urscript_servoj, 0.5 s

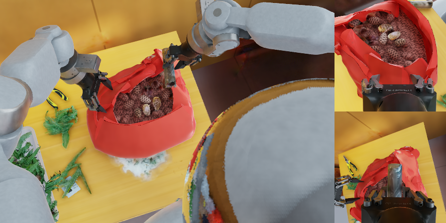R joints -4 48 -63 85 142 -22 40, 524 -116 259, 23 33 -92, -23 -89 -38, 35. L joints -1 -78 95 -33 -33 -19 54, 531 79 156, -17 -31 -94, -85 52 -2, 75. Camera 10 80 1289, 35 -13 -93, -34 -94 0
servoj([-0.0744, 0.8450, -1.0969, 1.4788, 2.4757, -0.3757, 0.7025]) # right
rq_move(168) # right
servoj([-0.0125, -1.3657, 1.6664, -0.5832, -0.5816, -0.3253, 0.9416]) # left
rq_move(68) # left

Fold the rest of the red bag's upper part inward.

servoj([-0.0741, 0.8441, -1.0969, 1.4793, 2.4757, -0.3757, 0.7024]) # right
rq_move(255) # right
servoj([-0.0952, -1.2707, 1.5985, -0.7907, -0.5314, -0.2254, 0.9727]) # left
rq_move(73) # left
